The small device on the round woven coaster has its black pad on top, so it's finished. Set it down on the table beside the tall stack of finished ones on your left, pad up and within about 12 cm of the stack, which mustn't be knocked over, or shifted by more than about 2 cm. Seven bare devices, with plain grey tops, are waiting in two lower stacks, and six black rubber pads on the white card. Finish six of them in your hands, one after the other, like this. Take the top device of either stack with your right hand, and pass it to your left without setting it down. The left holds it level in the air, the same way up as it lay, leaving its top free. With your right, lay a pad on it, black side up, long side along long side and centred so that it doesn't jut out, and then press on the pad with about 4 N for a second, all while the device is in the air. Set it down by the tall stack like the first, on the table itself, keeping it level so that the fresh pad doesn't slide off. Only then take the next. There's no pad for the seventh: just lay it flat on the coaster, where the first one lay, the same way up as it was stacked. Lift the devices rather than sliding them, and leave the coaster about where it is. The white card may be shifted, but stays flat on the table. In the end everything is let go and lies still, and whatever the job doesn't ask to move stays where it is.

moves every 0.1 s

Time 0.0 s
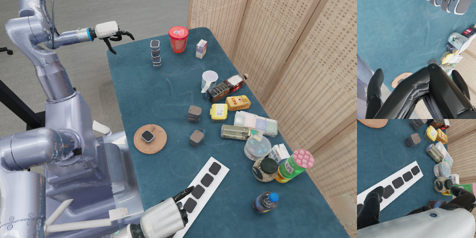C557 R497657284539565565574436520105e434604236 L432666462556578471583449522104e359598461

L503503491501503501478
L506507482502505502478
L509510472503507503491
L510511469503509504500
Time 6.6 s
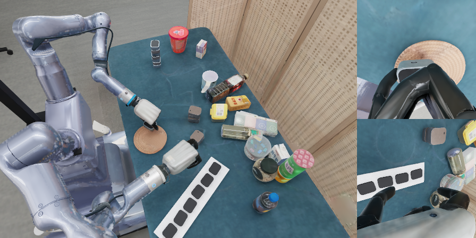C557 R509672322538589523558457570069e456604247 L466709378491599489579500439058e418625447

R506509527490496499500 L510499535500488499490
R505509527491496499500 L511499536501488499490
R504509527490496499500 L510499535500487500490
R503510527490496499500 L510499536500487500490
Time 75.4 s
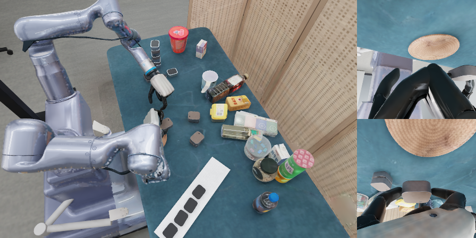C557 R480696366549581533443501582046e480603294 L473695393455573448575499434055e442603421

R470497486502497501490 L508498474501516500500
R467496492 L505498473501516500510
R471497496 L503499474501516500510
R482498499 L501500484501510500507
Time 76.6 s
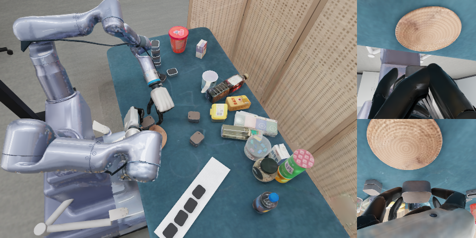C557 R461694369548581534442500581046e479605292 L470694376444573460558500419062e444601412

R500500507 L497500497
R503499506 L497500497
R506499505 L496500497
R504499503 L498500498
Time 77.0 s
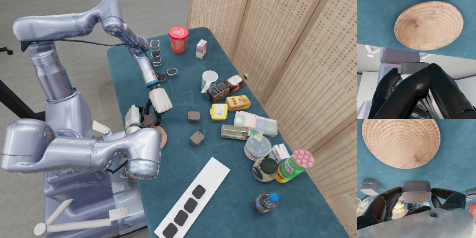C557 R462694371548581534442500581046e479605293 L468694375444573460558500419062e444600411

R502499502
hold
hold
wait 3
L500500500500500500460
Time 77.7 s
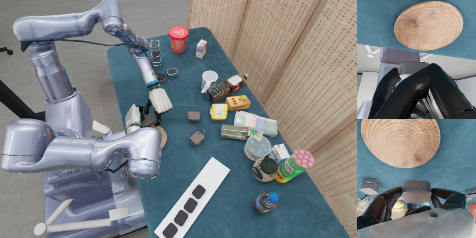C557 R463694371548581534442500581046e479605293 L468694375444573460558500419055e444600411

L500500499500500500460
L500500499500500500484
L501499499500500499487
R499500500500500500520 L501499499500500500487
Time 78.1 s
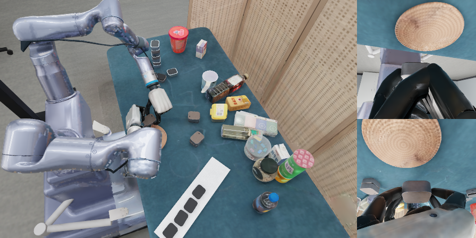C557 R463694371548581534442500581046e479605293 L468695375444573461558500419046e444600411

R498500500500500500520 L501499499500500500487
R493496494500500500512 L504499502
R488493487500500501505 L507500506
R494494481502505503500 L509500508
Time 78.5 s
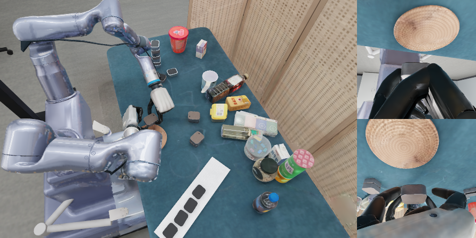C557 R460692368548581535442499582051e479605290 L471694375445573460558500419046e444600411

R505497478505510505500 L506502508
R512501478507514507500 L504502506500494501490
R514502480508516507500 L504502506500489501490
R514503481508516508500 L505502505500486500490
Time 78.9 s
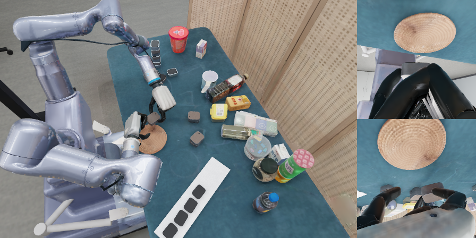C557 R464691360547582534460485590051e476611279 L473694377449573455566499425046e444600412

R514503482508516508500 L507501504501486500490
R515503482508516508500 L506501503500486501490
R515503482509517508500 L507500503500487500490
R516502482509517507500 L505501503500486500490
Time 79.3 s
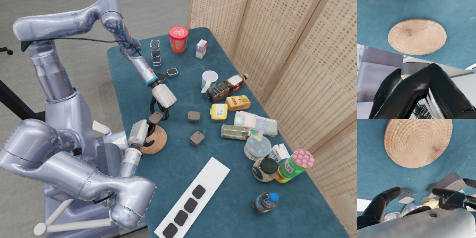C557 R471692353545582534484470594051e471620270 L475694378459573446579499439046e444597412

R514502483508516508500 L506501502501486500490
R515502483508516508500 L506501502500486501490
R516503482508517508500 L507501502500487501490
R516504481508517508500 L506501502500487501490
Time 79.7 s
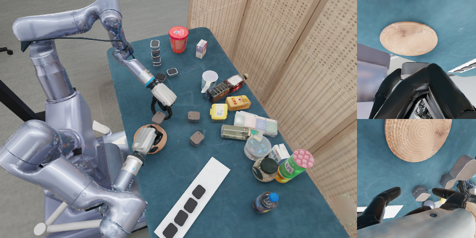C557 R477692347543583534509458591051e464627264 L478694378470573439589500455046e444596411

R515503482509516508500 L506501501500487500490
R515503482509516508500 L506501501500486500490
R515503482508517508500 L505501501500486500490e500499499
R516503482508517508500 L505501500500487501490e500499498
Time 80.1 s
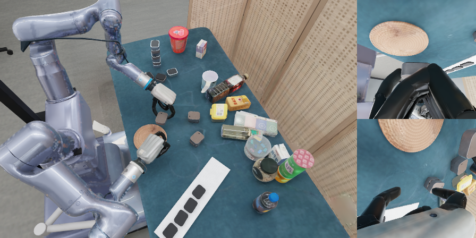C557 R483693340542584535534450580051e457633260 L481694378482573434596499473046e444596410

R515503482508517508500 L506501501500486501490
R515503481508517508500 L506501501500486500490
R515503482508516508500 L505501499500487500490
R515503482508516508500 L505501500500487501490
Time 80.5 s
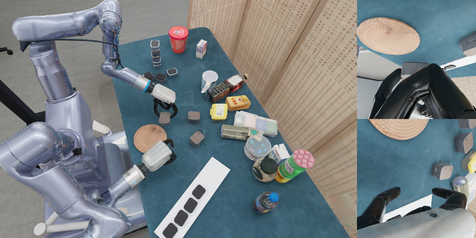C557 R489693333541584536556446563051e452637258 L484694378495573432600499492046e444597406

R515503482508517508500 L505501500500486501490
R514504482508517508500 L505502500500486500490
R514504483509516509500 L505502499500487500490
R514503482509516509500 L505501500500487500490
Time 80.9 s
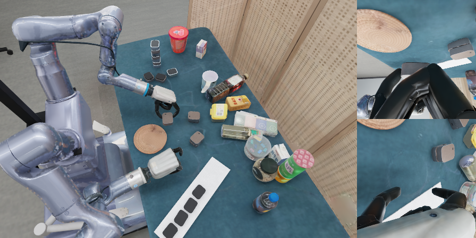C557 R496694326539584538574447541051e447640257 L486695378509573432599499512046e445598401

R514503482508517508500 L505501500500487500490
R514504482508517508500 L505501500500487500490
R514504482509516509500 L505501499500487501490
R514505482509516509500 L506501499501487501490
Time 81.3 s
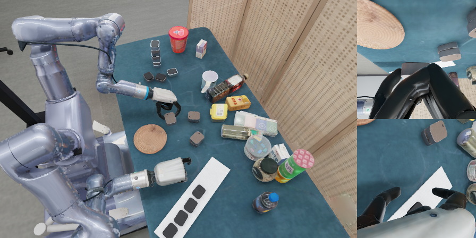C557 R502695319539583539586452516051e444641256 L489695378521573435595500530046e445599396

R513506483508516509500 L506502499500486500490e500506493
R512508484508516509500 L504502499500486500490e500508494
R513509484508516509500 L505502501500486501490
R512512484509516509500 L505501501500487501490
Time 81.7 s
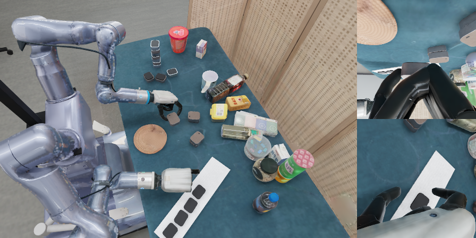C557 R508697312539583540592462490051e443644257 L491695377533573440587500548046e444601392

R511513485509516509500 L505501499500487500490
R510515486509516509500 L505502499500487500490
R510516487509516509500 L505501499500487500490
R505511493505509506500 L502501500500492500490
